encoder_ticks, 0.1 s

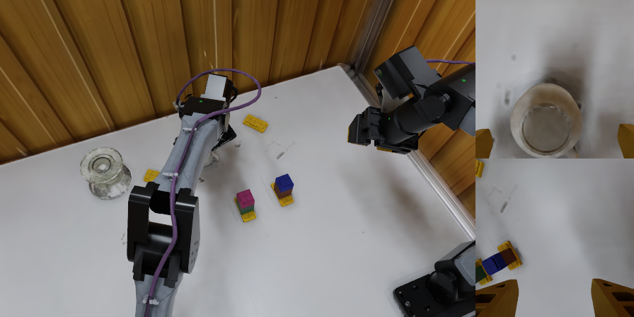R joints 11 79 72 -63 0 40, 295 -252 193, 34 7 -94, -45 -87 -22, 49. L joints -32 144 130 -57 -15 -43, 497 48 62, 40 6 -91, 23 -97 4, 83. Camera 5 145 803, 49 -19 -85, -36 -93 0
2173,2943,2866,1330,2046,2505,49,1681,3688,3528,1394,1875,1555,83

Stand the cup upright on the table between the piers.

2173,2943,2866,1330,2046,2505,49,1686,3730,3518,1418,1880,1560,84
